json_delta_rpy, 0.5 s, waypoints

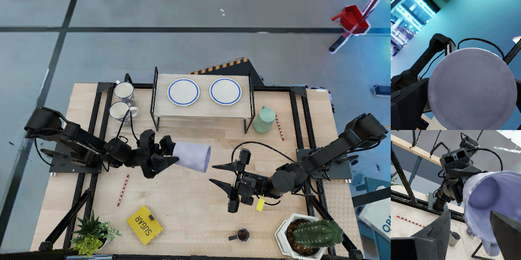R -111 -38 297, 22 97 -2, 86 -19 47, 36. L -51 69 299, 1 -93 37, -71 26 66, 73. Camera -289 16 1026, 40 1 -92, 2 -100 0

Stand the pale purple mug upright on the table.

{"right": {"position": {"x": 8.9, "y": 40.6, "z": -7.9}, "rotation": {"roll": 0.2, "pitch": -1.9, "yaw": 1.4}, "grip": 0.00}, "left": {"position": {"x": 0.4, "y": 1.8, "z": 5.2}, "rotation": {"roll": 0.1, "pitch": -0.4, "yaw": 0.0}, "grip": 0.40}}
